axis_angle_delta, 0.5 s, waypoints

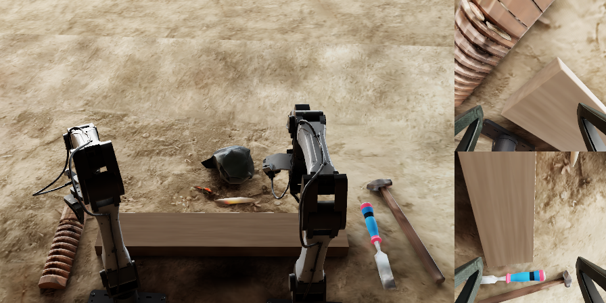R 272 -208 203, 15 0 -99, 99 5 15, 98. L 236 354 100, -18 -2 -98, 73 -68 -12, 98. Camera -841 -82 1266, 76 5 -65, 6 -100 0

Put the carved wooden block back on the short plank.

right position: 0.4 0.0 -0.2; rotation: -0.36 -0.81 -0.47 0.3
left position: -3.6 7.8 -0.9; rotation: -0.08 -0.21 -0.97 41.8
